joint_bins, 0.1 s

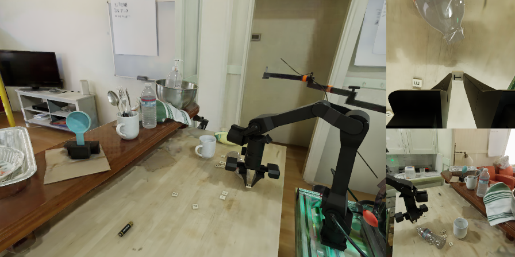R joints -16 95 64 -59 0 64, 277 -78 42, 1 -1 -100, -99 -17 -1, 16. Camera 226 614 536, 35 -85 -39, -92 -40 4

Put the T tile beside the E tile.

135 144 144 127 128 143 36
